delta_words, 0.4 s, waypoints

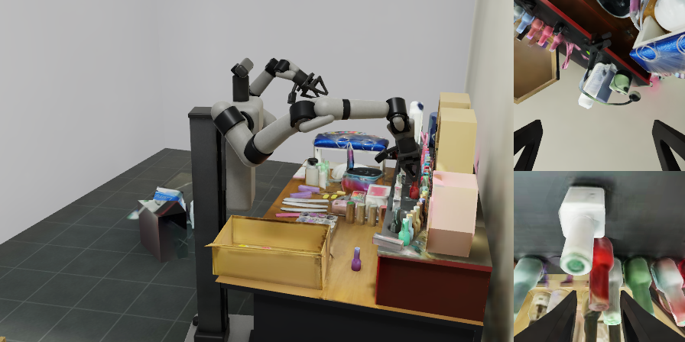R 518 642 1709, 30 95 -10, 31 1 95, 35. L 260 481 2212, 79 61 -7, -24 41 88, 90. Base. Camera 890, 0 34 94, 100 0 0

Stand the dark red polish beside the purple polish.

R right 4 down 12 tipaway 0 close 5 L close 1 B500500500
